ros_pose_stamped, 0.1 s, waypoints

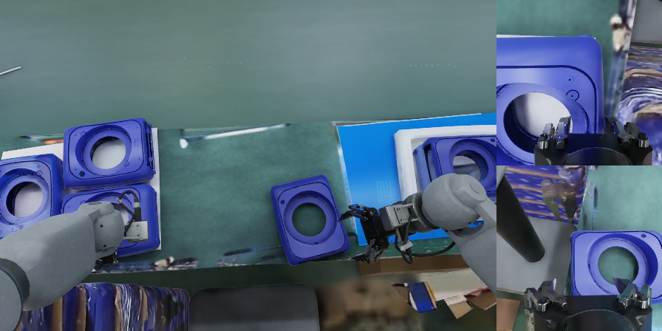R 296 -220 114, -8 45 -89, 98 20 1, 86. L 315 352 39, 0 23 -97, -100 -9 -2, 48. Camera 182 14 1045, 32 -2 -95, -5 -100 0
right_pose: {position: {x: 0.2962, y: -0.2196, z: 0.1137}, orientation: {x: -0.615, y: -0.753, z: -0.151, w: 0.180}}
right_gripper: {position: 0.0861}
left_pose: {position: {x: 0.3149, y: 0.3517, z: 0.0391}, orientation: {x: -0.734, y: 0.669, z: 0.078, w: 0.083}}
left_gripper: {position: 0.0482}

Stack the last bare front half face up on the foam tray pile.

right_pose: {position: {x: 0.2965, y: -0.2196, z: 0.1138}, orientation: {x: -0.616, y: -0.750, z: -0.153, w: 0.186}}
right_gripper: {position: 0.0870}
left_pose: {position: {x: 0.3145, y: 0.3380, z: 0.1248}, orientation: {x: -0.735, y: 0.669, z: 0.083, w: 0.077}}
left_gripper: {position: 0.0484}
